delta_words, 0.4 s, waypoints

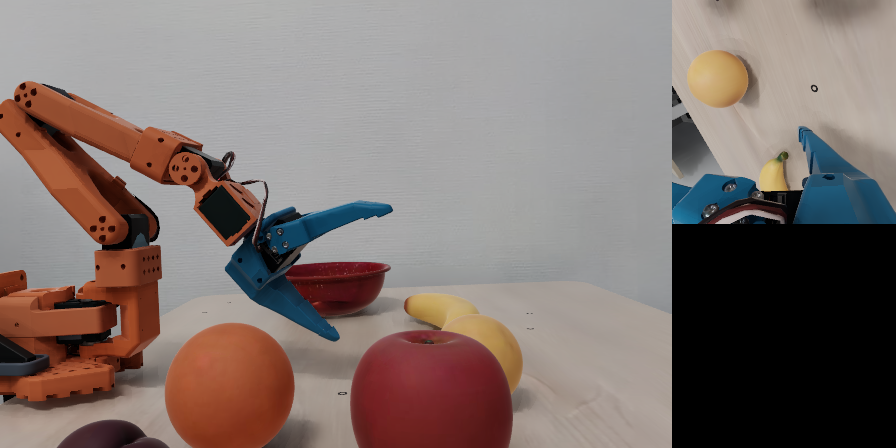R -2 85 443, 64 77 -9, -69 61 38, 98. Camera 138, 0 3 100, 100 5 0

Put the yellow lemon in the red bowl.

R right 31 up 2 near 24 tipaway 10 cw 17 tipright 1 close 13
